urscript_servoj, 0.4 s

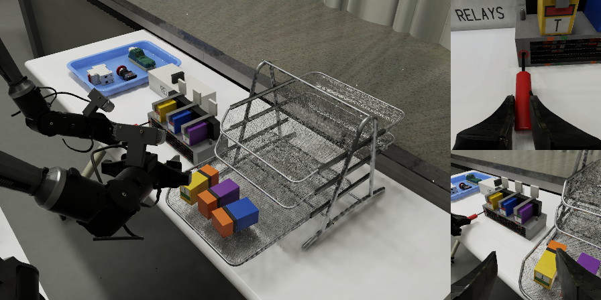R joints -17 72 -26 -80 -56 50, 306 -205 190, 73 61 -31, 65 -76 1, 54. L joints -40 117 -39 -54 -46 19, 384 136 30, 86 5 -50, 3 -100 -5, 16. Camera 4 -789 704, 49 63 -61, 79 -61 1
servoj([-0.2912, 1.2597, -0.4596, -1.3989, -0.9782, 0.8777]) # right
rq_move(117) # right
servoj([-0.6988, 2.0361, -0.6889, -0.9353, -0.8047, 0.3283]) # left
rq_move(215) # left

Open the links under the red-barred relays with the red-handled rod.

servoj([-0.6635, 2.0531, -0.7145, -0.8764, -0.7984, 0.3224]) # left
rq_move(255) # left
